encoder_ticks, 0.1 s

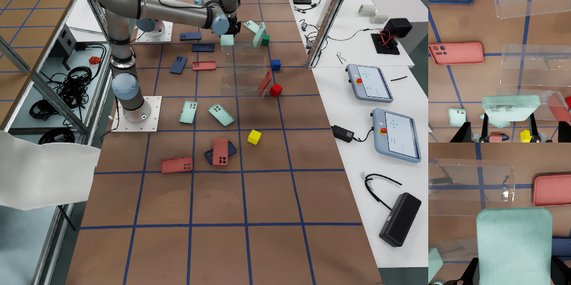R joints 108 -77 98 -118 -72 109, 499 15 210, 0 34 -94, -100 -1 0, 74. L joints -88 -92 -104 -75 55 -88, 499 100 275, 0 -57 -82, 100 0 0, 88. Camera 431 -1136 1006, -1 50 -87, 100 -1 -1
3276,1169,3164,703,1232,3284,74,1044,1002,863,1196,2673,1046,88

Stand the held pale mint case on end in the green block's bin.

3276,1169,3164,703,1232,3284,50,1012,971,824,1286,2673,1008,88
